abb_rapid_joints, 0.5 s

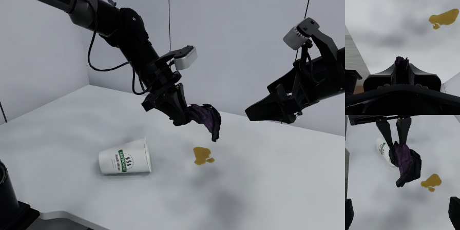R joints 6 70 -49 57 62 -96, 239 -114 265, 18 78 -59, 98 -22 0, 99. L joints -28 94 -62 -41 51 83, 266 43 183, 1 -58 -81, 100 4 -2, 17. Camera -227 -130 488, 81 32 -50, 37 -93 0
T_ROB_R: MoveAbsJ [6.1,69.9,-49.1,56.6,62.1,-95.8], vmax, fine, tool0;
T_ROB_R: g_MoveTo 99.1;
T_ROB_L: MoveAbsJ [-28.3,94.2,-61.9,-40.8,50.5,83.4], vmax, fine, tool0;
T_ROB_L: g_MoveTo 17.0;

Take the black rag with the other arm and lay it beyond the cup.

T_ROB_R: MoveAbsJ [-2.6,63.8,-39.4,68.0,65.8,-104.6], vmax, fine, tool0;
T_ROB_R: g_MoveTo 99.4;
T_ROB_L: MoveAbsJ [-0.9,82.0,-52.4,-34.6,59.2,84.8], vmax, fine, tool0;
T_ROB_L: g_MoveTo 0.0;
